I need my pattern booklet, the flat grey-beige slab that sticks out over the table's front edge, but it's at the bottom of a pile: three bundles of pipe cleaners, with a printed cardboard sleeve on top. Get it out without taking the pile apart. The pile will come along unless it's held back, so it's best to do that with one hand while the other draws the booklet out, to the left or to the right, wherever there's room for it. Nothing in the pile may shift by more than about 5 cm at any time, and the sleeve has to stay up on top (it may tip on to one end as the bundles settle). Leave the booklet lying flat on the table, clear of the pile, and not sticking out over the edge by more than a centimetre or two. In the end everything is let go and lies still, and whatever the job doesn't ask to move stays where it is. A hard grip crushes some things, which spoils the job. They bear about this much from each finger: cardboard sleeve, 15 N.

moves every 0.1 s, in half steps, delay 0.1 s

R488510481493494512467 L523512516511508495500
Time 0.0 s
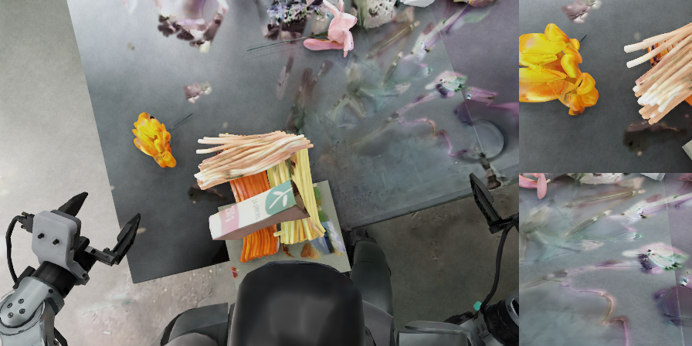C581 R571669270465531588593507535082e560674202 L429648254533558575592497462082e428634181

R476518461484490525467 L546526530524516489500
R479514464486492525481 L543524527520514490500
R477512465488492524500e503488462 L548530528518518489500
R472516460487490527500e504484455 L555534532520520490500
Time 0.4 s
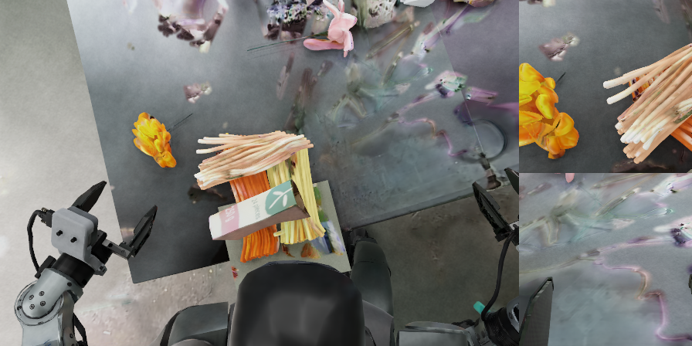C581 R568672265458534584591520537050e560673198 L435651258542546578589497454082e428642181

R474514466488490524500 L548528528519518493500
R473512470489488526500 L553532524515520494500
R474518466486488529500 L558534529517522493500
R478518467487490527500e505482465 L555530526517520495500
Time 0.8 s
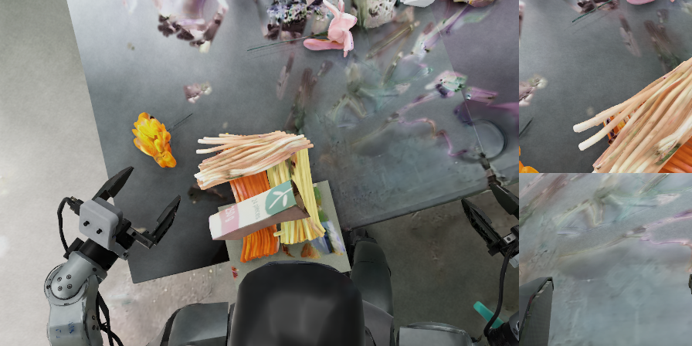C581 R564675258448533579584536540050e560671192 L444655263553533578583498445082e428651184

R477518469487492527500e507478465 L560532522514524498500
R474518468485490527500 L567534522514528498500
R476514474488490524500 L564530521514528498500
R478518473486490525500 L568532518511530501500
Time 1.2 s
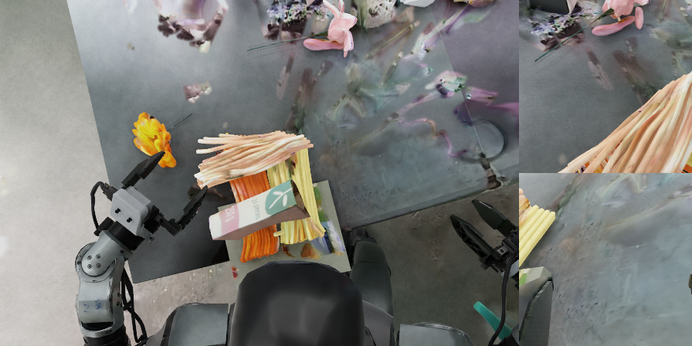C581 R559679252439532573575552540050e560669187 L454660268564523573575502434082e429658189

R477522469483490528500 L573534514507532504500
R480522473484492525500e510476476 L566528512508528506500
R479524471481492528500e514472475 L570528505503532512500
R475526470482492532500 L578528503501536516500e476488553
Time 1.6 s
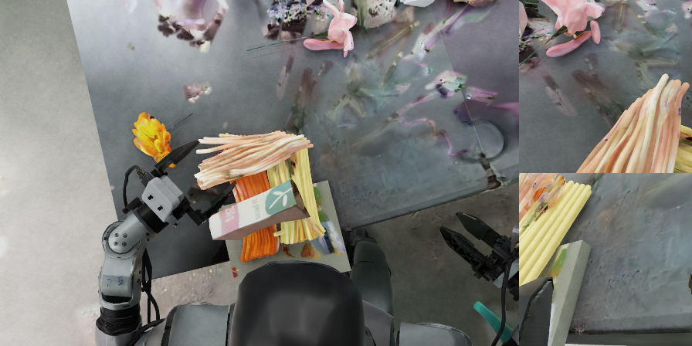C581 R555684247431530566564567538050e560667184 L465664271575521563563507422082e428662195

R480518481487494527500 L558520500499528513500e477484542
R479522477485494527500 L555518495496526514500
R476530474480492531500e513484496 L560516493493530519500
R473540470475490534500e519484501 L569516488489534526500
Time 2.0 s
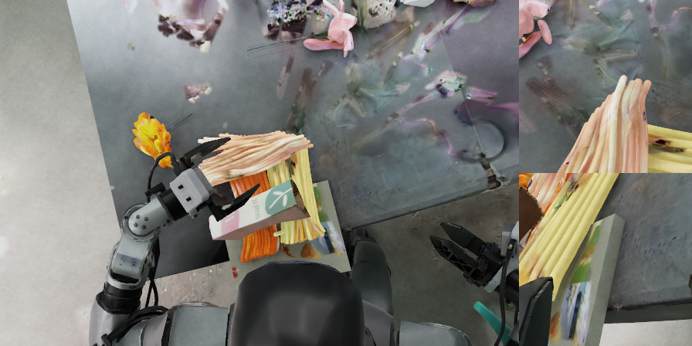C581 R551688243423524559550580533050e562665183 L476668272583528548547512412082e425660204

R471542471473492537500 L567518479485534527500
R470544475474494539500 L561516472481530528500
R472546477473492537500 L554516470478528531500
R472552477469492536500e514510533 L548518465476526534500
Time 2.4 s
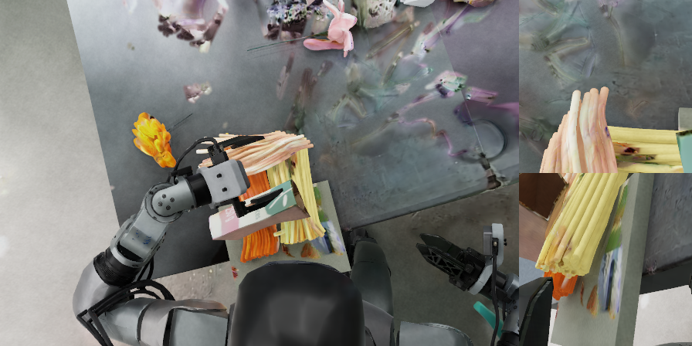C581 R545696239415514551529593522050e564664186 L487668270584545530526513404082e422654219

R470556475468492534500e522504541 L541520463473524537500
R462556476470494534500 L535522463471522537500
R454556478473496531500 L527524463471518536500
R463544479479498523500 L513524471477512529500
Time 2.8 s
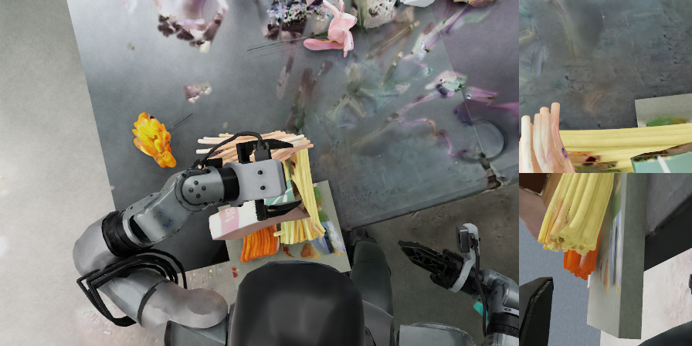C581 R538705236410505544509599507050e566666192 L496668266577563512509507401082e426648236

R466528475487502512500 L505520480484508523500
R468514474493506506500 L505510488489506518500
R467508478497508503500 L506502492494506514500
R471504487 L504500493495504512500e509470516
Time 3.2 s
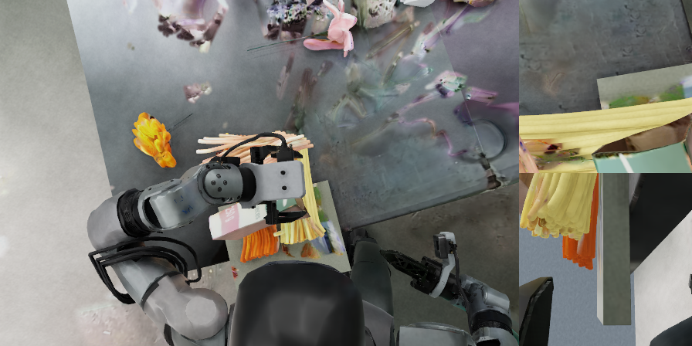C581 R532710231410502544502600499050e565668194 L498671262568573500502498400082e431645245

R478502490 L503500495496502509500e503468510
R483502490 L505498494495502506500
R485502490499504502500 L507498496497504503500
R487502491 L506494498499504504500
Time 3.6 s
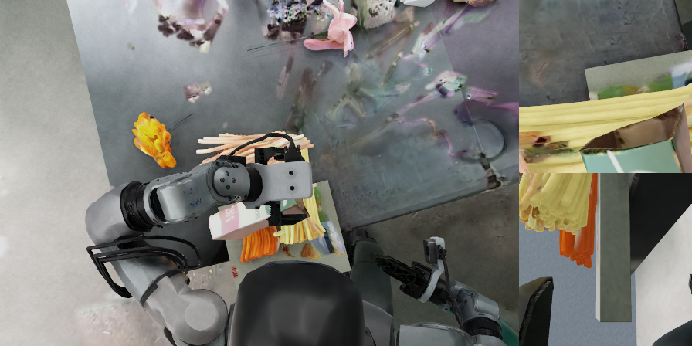C581 R528711230411501545502600500050e563668191 L498671261564577497501495400082e433642247

R487502489e504494493 L504494499
R487502491498504501500e505492494 L504494499499502504500e504474505
R490500493 L502496501e501472502
R493500496 L502494501
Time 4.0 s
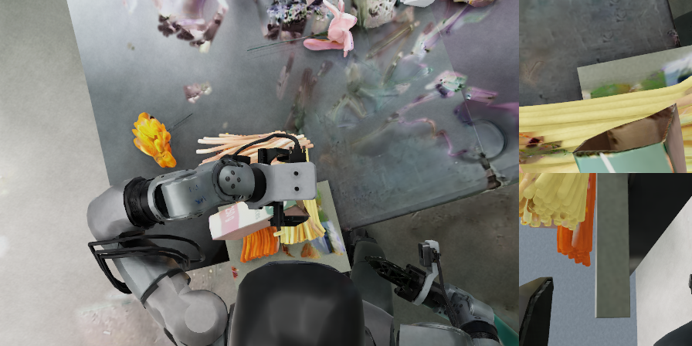C581 R525711228411501546501600500050e563668190 L499671260562578495499494400082e434640248

R497500497 L502496501
L503492503
L503492503
L502494501
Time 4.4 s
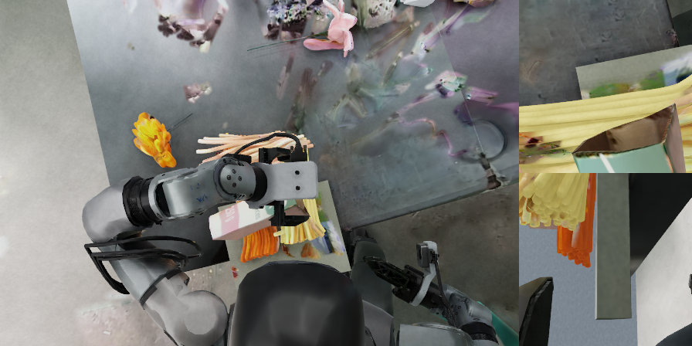C581 R525711228412501547501600499050e563668190 L499671260562578494499493400082e434638248

L501496502
hold
hold
hold
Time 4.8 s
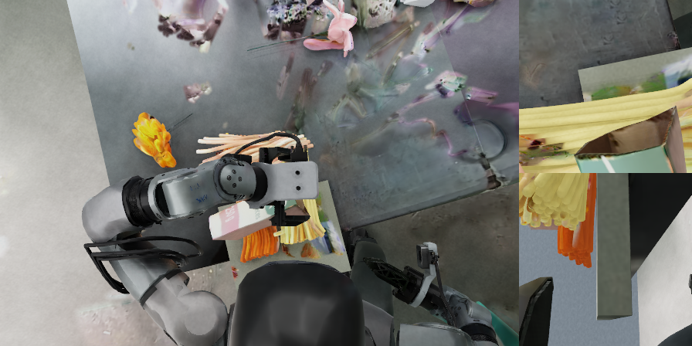C581 R525711228412501547501600499050e562668189 L499671261562578495499494400082e435638249

hold
R492500502500504500500 L518510503499498513500
R485500504500508500500 L535522505498496523500
R482498509501510502500 L541538499493496533500
R482496511502510499500 L531548499492492536500
R471498517502514499495 L525554501492492536500e571470530
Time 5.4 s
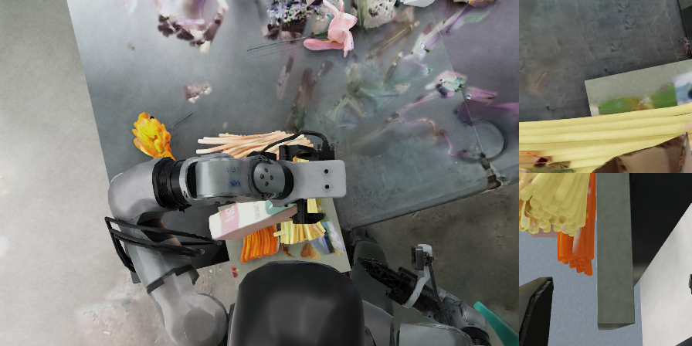C581 R522711228414501551500600498050e560668187 L506674262552585496500495400082e445636256

R460498520502520499495 L521558500492492536500e569472522
R456498521502522499494 L520566503493492533500
R460498520501520498500 L518572497493494533500
R466498518501516498491 L509574502495492533500
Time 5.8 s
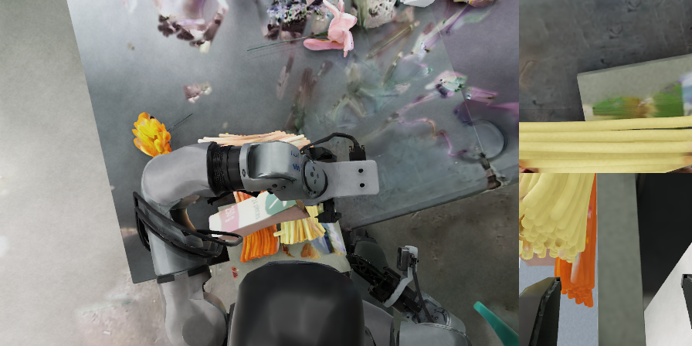C581 R515711231421501561500600498043e555669183 L511684261534594494504492400082e458633260

R471498515502512499492 L502576501497492532500
R481498507502506499500 L497550503498494521500
R488498501500502500494 L490546501499496517500
R492498500500502500495 L486546502500498515500
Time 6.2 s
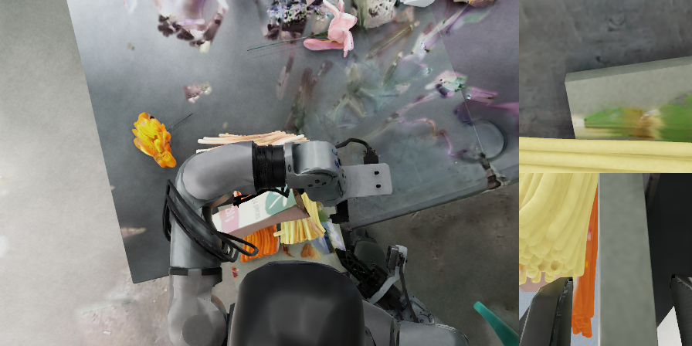C581 R511711234425501567500600499034e551670181 L512695261518598492509491401082e468636261

R490498501 L489548497500500515500
R492498500 L492530500501500510500
R494498500500498500491 L491522498500500506500
R495498497500498500491 L488522495500500506500
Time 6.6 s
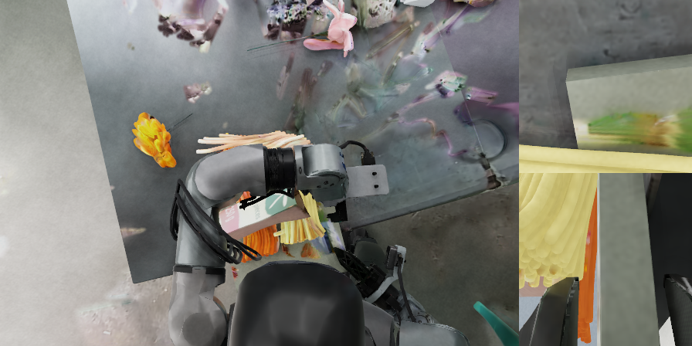C581 R510711234426501568501600499028e550670181 L510701261511599493511492401082e471640261

R495498497501498502495 L488522493
R497500497 L490518495499500504500
R497500497 L493516496
R495500497500498500478 L491514496501502504500
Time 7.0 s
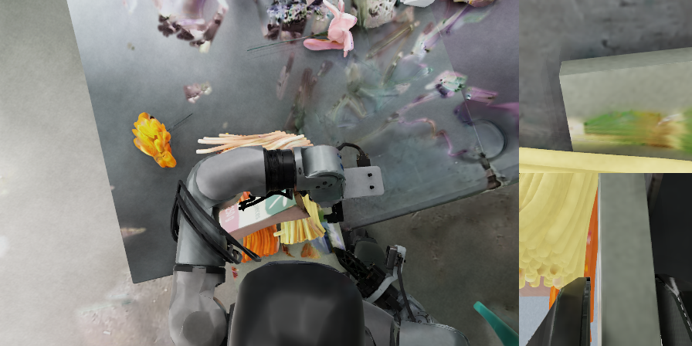C581 R510711234426501568500600499022e550670181 L508704261509599492512491401082e470641261

R498500499500500500478 L488512495
R498498499500500500488 L486510494
R498498499500500500488 L490506493
R498498501500500500488 L496504495
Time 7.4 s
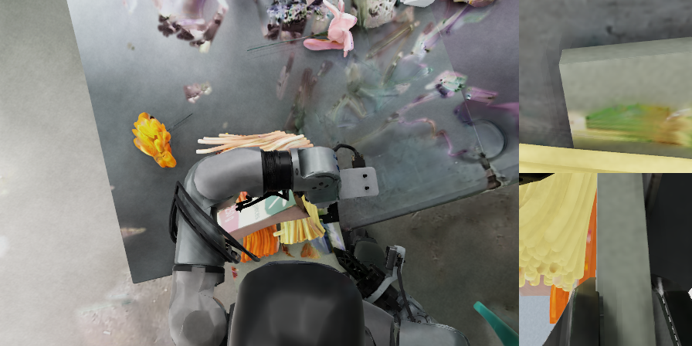C581 R510711234426501568500600499013e550669181 L506706261507599493512492401082e469643261

L500502494
L500502494
L500502494
L500502494
L501500496
hold
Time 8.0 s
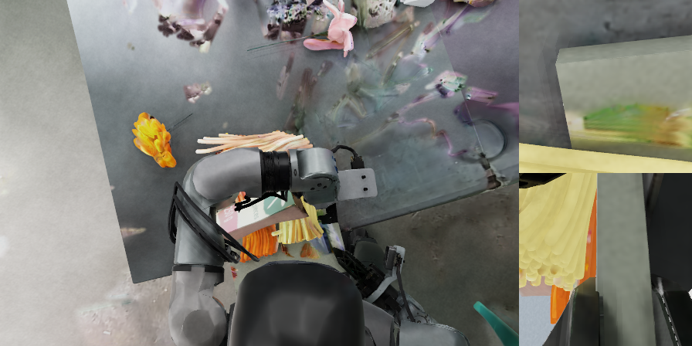C581 R510711234426501568500600498013e550669181 L505707260507599493512492401082e469643261

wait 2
R509500502 L499500498498500501500
R516498504
R531496506 L500498500
R545494512 L501496502496498499500
R561494518 L501496502
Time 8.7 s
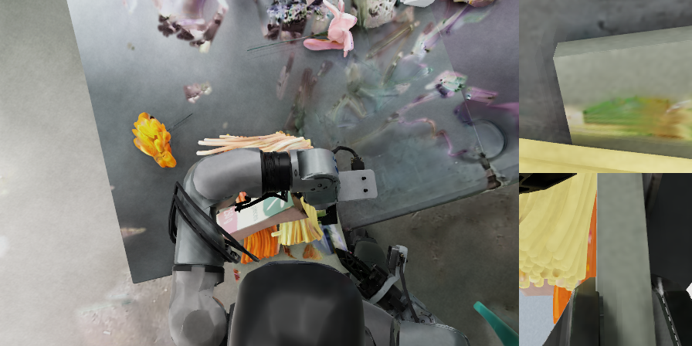C581 R512711234425502566501600498013e552669181 L505707259507599491511491401082e469643261

R573494523 L501496504
R584496524 L500496506
R591496526502506501490 L499496504
R566496520501506502490 L499496504
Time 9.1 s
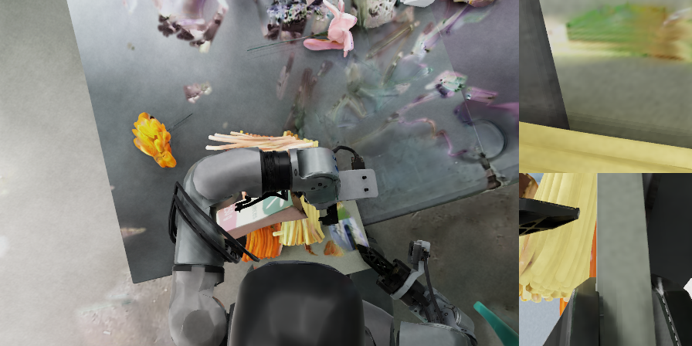C581 R522710236424502565501600497013e558668185 L506706259508599490511489401082e469643261

R568492520498506501490 L499496504
R578488523496506499490 L499496502
R569490522498506499490
R571488523496508499490 L500498500498500501500
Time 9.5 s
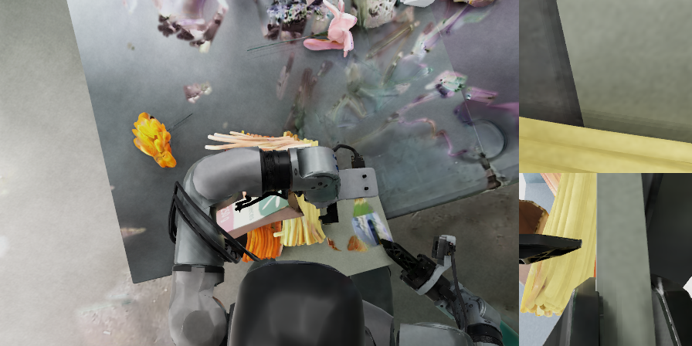C581 R533710238424504565501600495013e563667189 L506706260508599490512489401082e469642261

R580486525493506498490 L499496498
R573486523493506498490
R576488524496508499490 L502496499498500499500
R582488526498510499490
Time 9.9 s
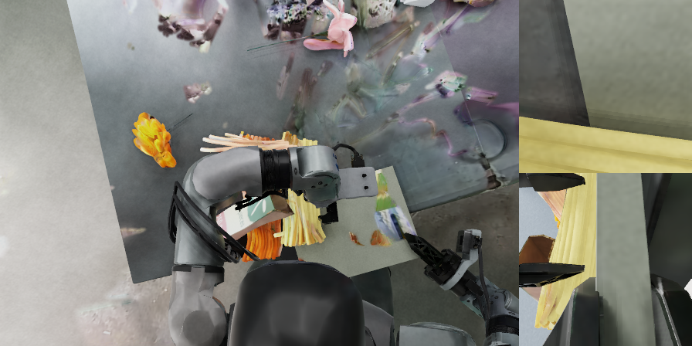C581 R543708241424507565502600491013e568665194 L506705260508599489512489401082e469642261

R573492521498510499490
R571494517498516501490
R579492521499526496490
R565494517498522494490
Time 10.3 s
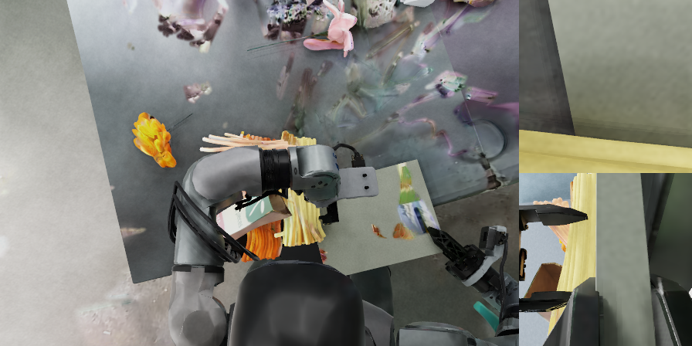C581 R554708244428508569501599489013e570665200 L506705260508599488512488401082e469642261

R538494510501514496490
R521496507501508496490
R519496507501506496490
R515496508
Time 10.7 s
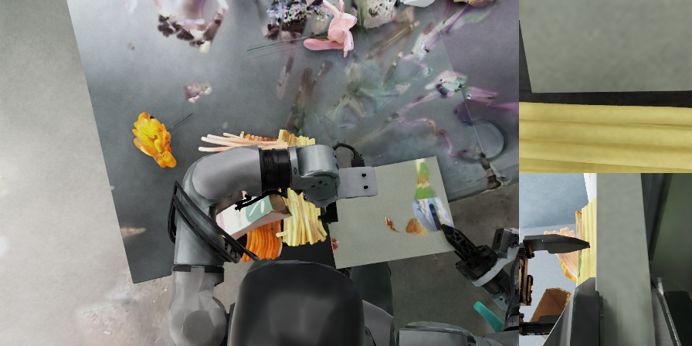C581 R558708245432509573500599488013e571664201 L505705260507599488512488401082e469642261

R517496508
R512496507
R507498504
R503498503
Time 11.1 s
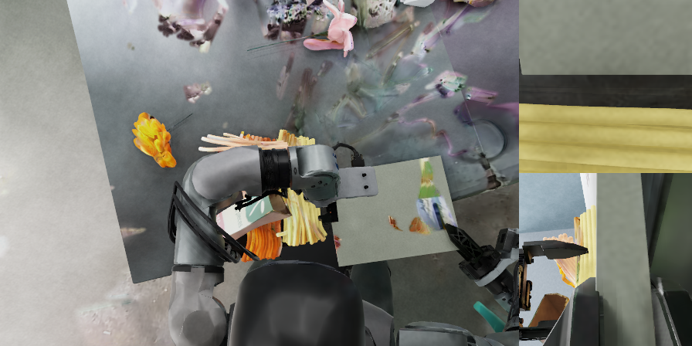C581 R560707246434510574502599488013e571664201 L506705260508599488512488401082e469642261

hold
hold
R512492513496508501490 L504490501499502498500
R524486524492516502490 L509480502
R530486539492522502490 L518464503503500489500
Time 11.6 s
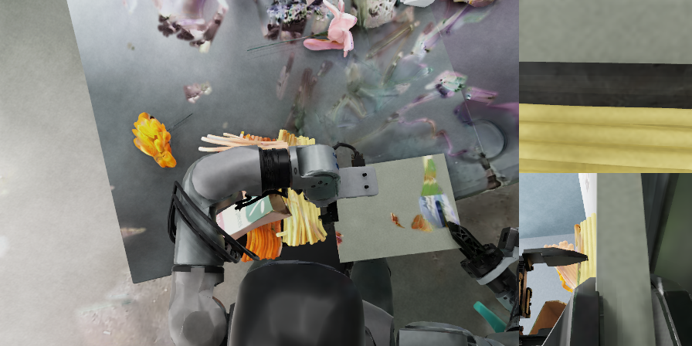C581 R561707247436512576502599486013e572663201 L506704260508599489511488401082e469641261

R532488547494526502490 L524454504503500480500
R525494559498524501490 L529440498504502470500
R515494566501520502490 L530434497505504467500
R506498548501514502490 L523452493504504476500
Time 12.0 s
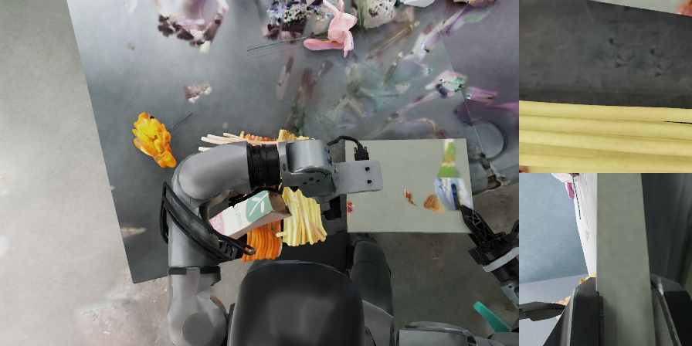C581 R566705256447515584500598483013e572663202 L509696262520598492511490401082e465638261

R500500537501508502490 L519458493502504479500
R493500535 L513460494502504479500
R492500536502504501490 L512458497502504479500
R493504527 L513466494501504483500
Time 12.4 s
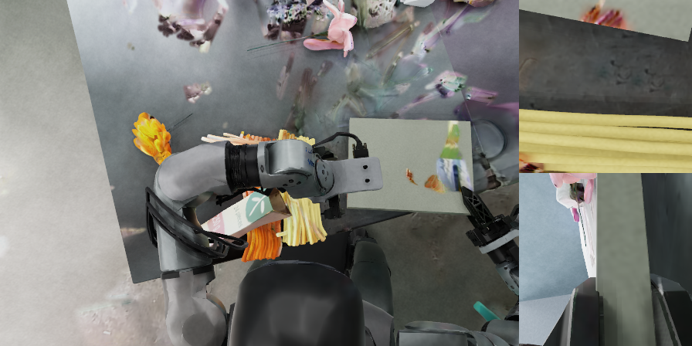C581 R567705263451514586499599483013e572664205 L511689263532595495509492401082e460635261

R495500520 L509478495501502489500
R494500516 L507482496502502491500
R494502514 L505482496501502489500
R492500517 L505480494501502489500
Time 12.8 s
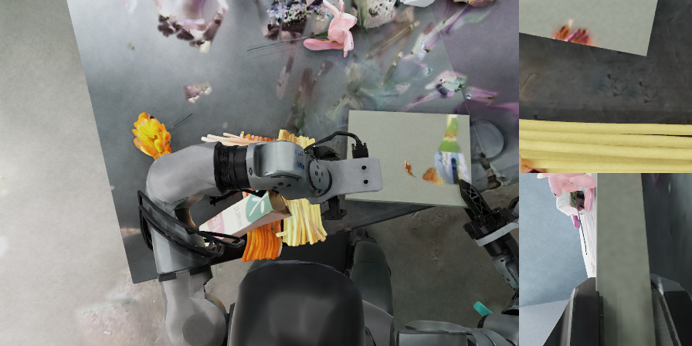C581 R566706266452514587498599483013e571665207 L512685263538592496507493401082e458634261

R492500517 L505480496501502489500
R492502515 L503482495501502489500
R492500517 L503482495501500489500
R493502510 L503490495500500492500
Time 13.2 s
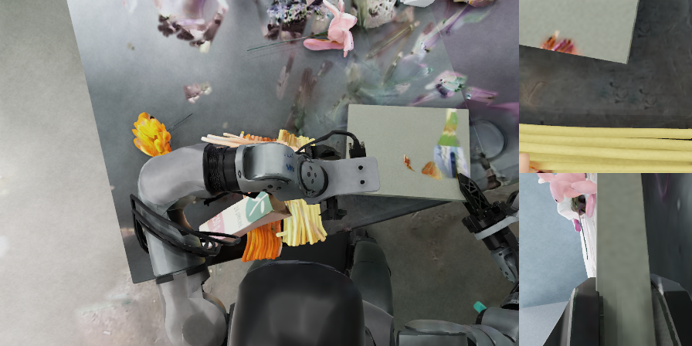C581 R566706269453514587499599483013e571665208 L513682263543590498507494400082e455634260

R493502504 L505496494
R493500504 L503500495
R492500502 L503500495
R492500502 L501502496
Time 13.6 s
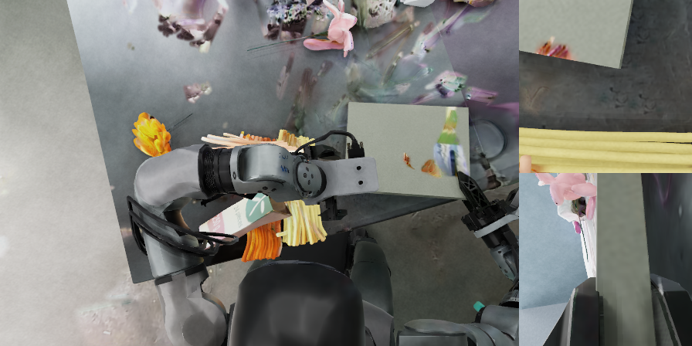C581 R566706269453514587498599483013e571665209 L513681263545589498506495400082e454634260

R495500504 L501502496
R496500501 L501500496
hold
hold
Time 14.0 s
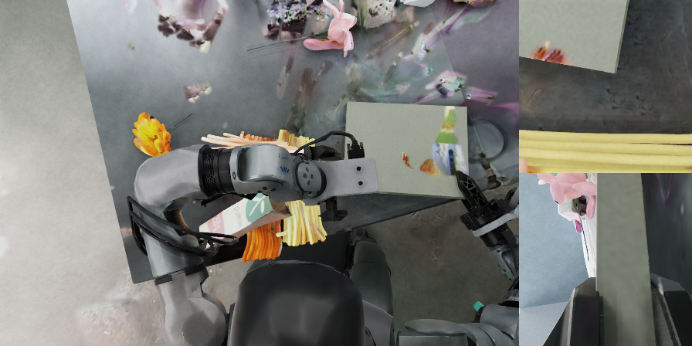C581 R565706270452514587498599483013e570666209 L513681263546589497506494400082e454634260

hold
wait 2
R496496501499498484522
R495492504499496467522
R496482509500494456529
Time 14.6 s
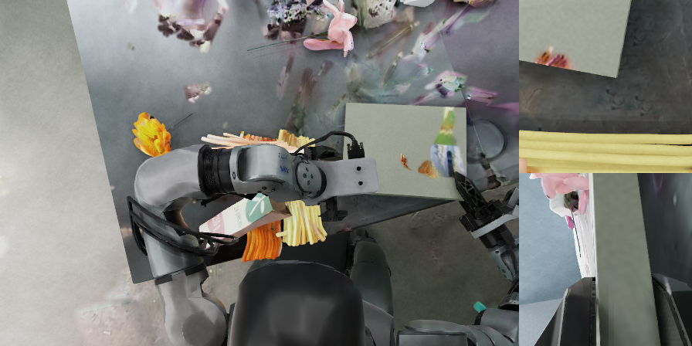C581 R564706269452517586503598482025e571665207 L513681263546589497506494400082e454634260

R500484515499492452516
R510484512499492452516
R518488505499490452510
R531490499503488453507
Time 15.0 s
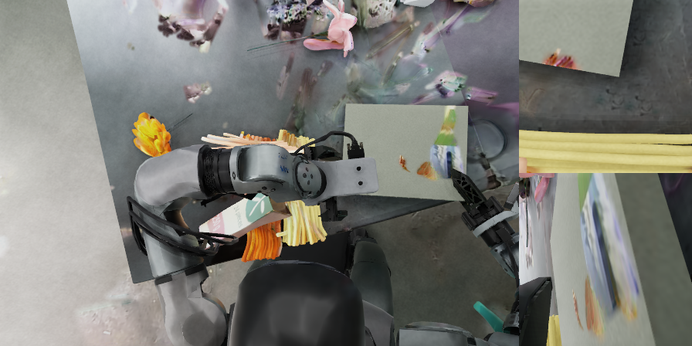C581 R564705269453532582530593480053e572663200 L513681263546589497506494400082e454634260

R540492495506488457500e509486493
R547490491510488462500e509486495
R547486491510490468500
R540488493507492475500
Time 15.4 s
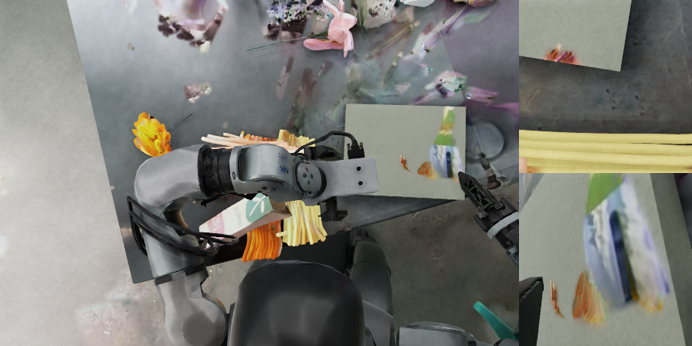C581 R570704267455541580552584486057e574660198 L513681263546589497506494400082e454634260

R541470492512492476500
R543454490516490475500
R532460495511494480500
R518476503507498490500
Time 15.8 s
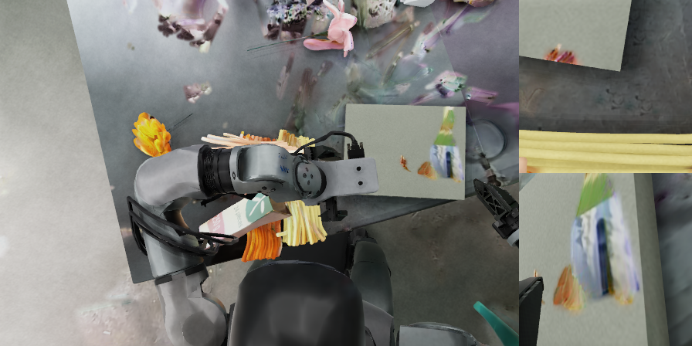C581 R576701265456543579563577494057e576656197 L513681263546589497506494400082e454634260

R510488505505500494500
R509492504
R509492504
R509492504
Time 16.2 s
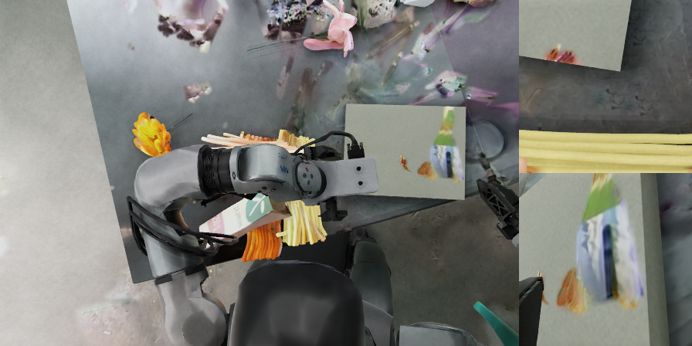C581 R576699265456542579565576496057e576655196 L513681263546589497506494400082e454634260

R507494502
R504498501
hold
hold
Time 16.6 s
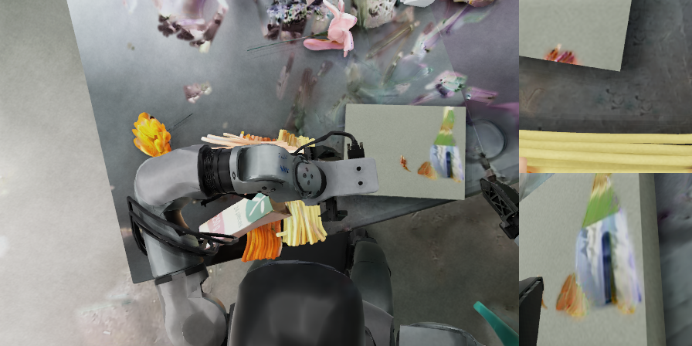C581 R577698265457542580566575496057e576655196 L513681263546589497506494400082e454634260

hold
hold
hold
hold
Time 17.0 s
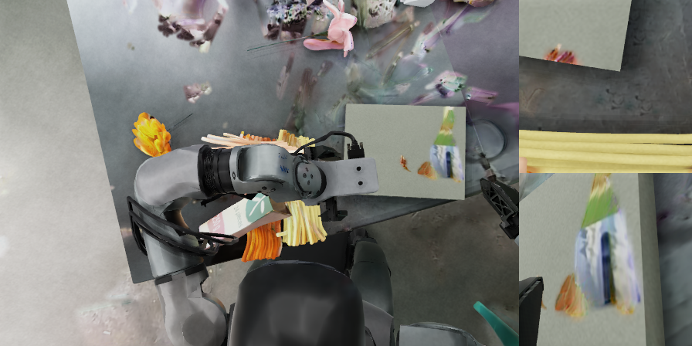C581 R577698265457542580566575496057e576655196 L513681263546589497506494400082e454634260

hold
hold
hold
hold
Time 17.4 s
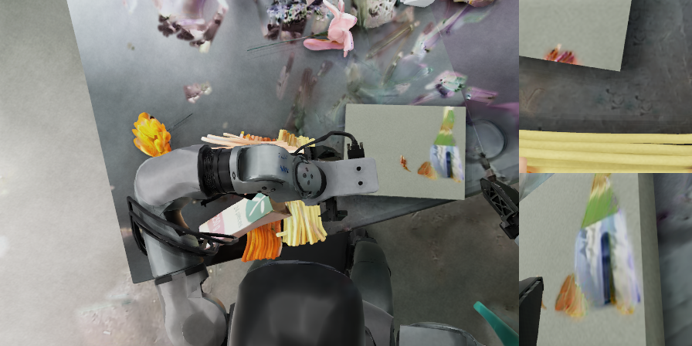C581 R577698265457542580566575496057e576655196 L513681263546589497506494400082e454634260

hold
hold
hold
hold
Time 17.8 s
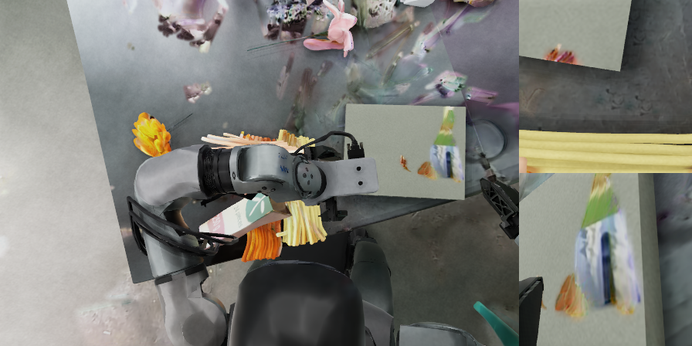C581 R577698265457542580566575496057e576655196 L513681263546589497506494400082e454634260

done
